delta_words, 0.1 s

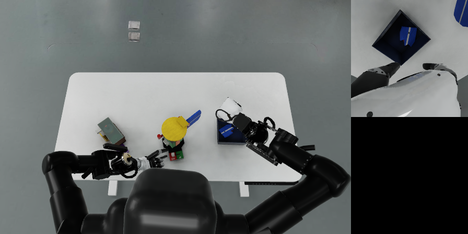R 208 1000 426, 15 98 12, -64 0 76, 37, tips -19 114 202, -19 175 220, -32 110 174, -53 115 167, -72 125 156. L -63 1143 312, 77 12 63, -8 99 -10, 71, tips 29 100 189, 29 202 196, 39 126 149, 60 131 142, 82 135 135. Camera 1221, -2 92 40, 100 2 0

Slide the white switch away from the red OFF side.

R right 6 up 3 away 1 tipaway 1 open 6t500500500i500499500m500500500r500500500 L right 0 open 5t500501500
